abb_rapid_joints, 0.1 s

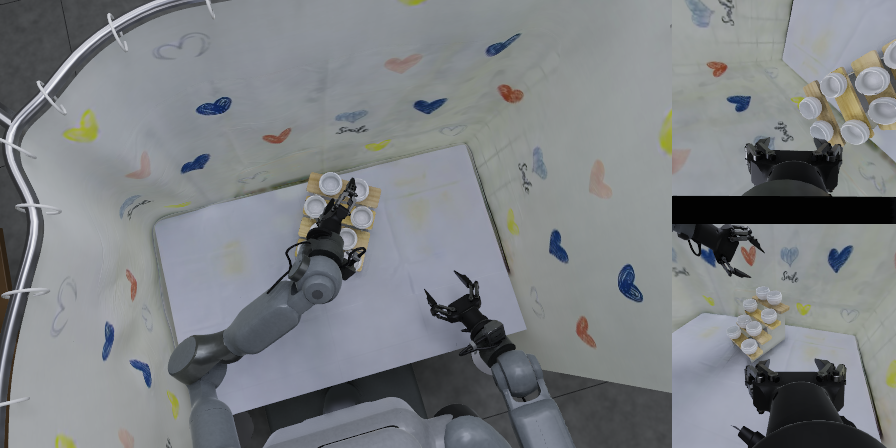R joints 42 -61 -106 139 41 -21 -16, 290 -334 222, 77 21 -60, 26 -97 0, 89. L joints 14 -80 30 -103 74 12 70, 559 -152 329, 71 -42 -56, -22 61 -76, 89. Camera 245 -47 1587, 19 -5 -98, -27 -96 0
T_ROB_R: MoveAbsJ [42.4,-61.2,-106.2,138.5,41.4,-20.6,-16.3], vmax, fine, tool0;
T_ROB_R: g_MoveTo 89.4;
T_ROB_L: MoveAbsJ [14.1,-79.8,29.9,-103.0,74.4,12.5,70.0], vmax, fine, tool0;
T_ROB_L: g_MoveTo 89.4;

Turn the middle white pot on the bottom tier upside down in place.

T_ROB_L: MoveAbsJ [7.3,-81.6,34.3,-99.6,71.8,8.0,73.7], vmax, fine, tool0;
